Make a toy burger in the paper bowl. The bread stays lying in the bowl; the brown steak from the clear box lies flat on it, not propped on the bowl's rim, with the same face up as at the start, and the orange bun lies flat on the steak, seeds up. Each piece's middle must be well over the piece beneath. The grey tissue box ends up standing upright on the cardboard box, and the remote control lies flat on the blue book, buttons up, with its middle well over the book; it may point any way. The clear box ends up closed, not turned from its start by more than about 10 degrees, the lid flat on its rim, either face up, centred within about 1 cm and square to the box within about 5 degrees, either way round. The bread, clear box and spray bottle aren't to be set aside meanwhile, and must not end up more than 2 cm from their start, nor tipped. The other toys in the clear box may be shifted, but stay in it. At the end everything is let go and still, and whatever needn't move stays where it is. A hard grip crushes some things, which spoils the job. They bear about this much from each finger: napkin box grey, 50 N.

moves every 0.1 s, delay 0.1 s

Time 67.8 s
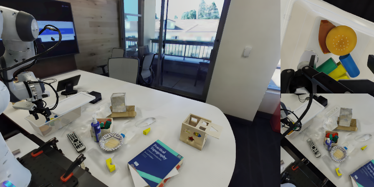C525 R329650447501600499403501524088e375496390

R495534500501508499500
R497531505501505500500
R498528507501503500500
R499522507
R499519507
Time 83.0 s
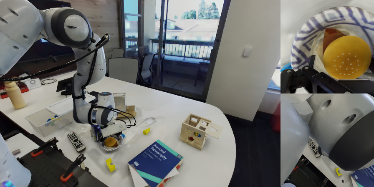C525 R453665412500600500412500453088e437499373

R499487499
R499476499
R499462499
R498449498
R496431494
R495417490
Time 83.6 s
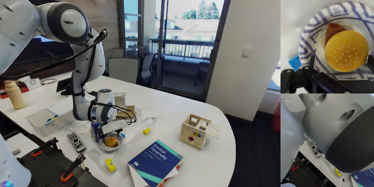C525 R454658416501600503412502453088e436493370

R495431486497500501500
R493427483496499501500
R489424481496499501500
R483417483497499502500
R486434482497498501500
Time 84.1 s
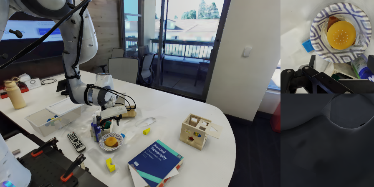C525 R454634417500600503411501454088e430476357

R485430480496498500500
R477435485496499500491
R469434493496501501491
R463446502497506500490
R460460507497511500500
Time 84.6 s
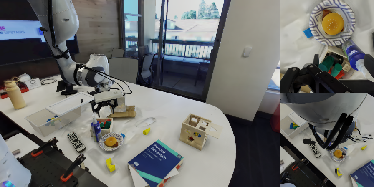C525 R447612420500600503410501456078e417464347

R461474509497514500500
R461487513496515501500
R462494517496515501500
R463497522497515501500
R472499518497511501500
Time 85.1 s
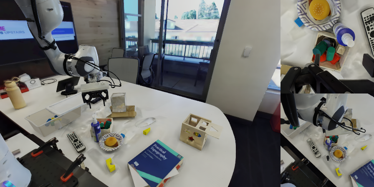C525 R433607429501600503404502473075e409461347

R474503520497511501493
R475507522496512501493
R473510527496513501495
R478509521496510501500
R477510523496510501500
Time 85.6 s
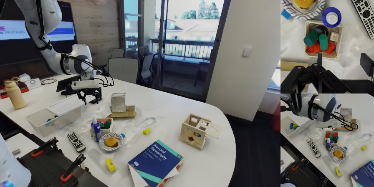C525 R422608439501600503401501487068e409463353

R477511524496512501500
R474511528496514501500
R479509523496511500500
R478510524496511500493
R477510525496512500493
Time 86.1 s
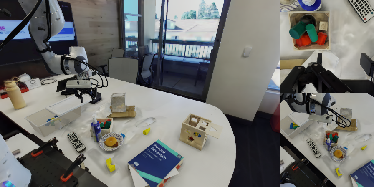C525 R412611449500600503400500502066e409468361

R474510529496513500495
R479509523496510500500
R479509524496511500500
R478510526496512499500
R475511530496514499500
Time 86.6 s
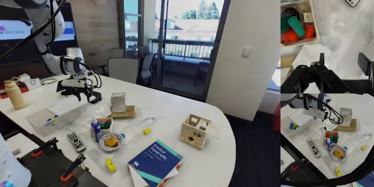C525 R403614460499600503402499517061e407473369

R479509524496511499500
R478510525497511500493
R478510526497512499493
R476510530496514499495
R480508524496511499500
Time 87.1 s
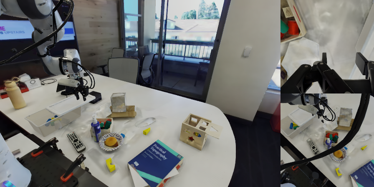C525 R393618471499600503406498533054e403479377

R478510526496510500500
R477512527496511500500
R475514530496512500500
R479512524496510500500
R481519521496510500500
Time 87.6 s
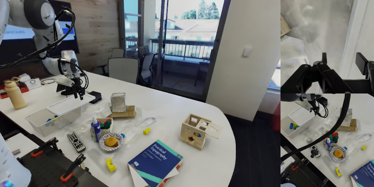C525 R383621481500600503411499545054e398487384

R485524517496509500500
R487526514496509500500
R491520509496506501500
R495518504497504501500
R499516501497502501500
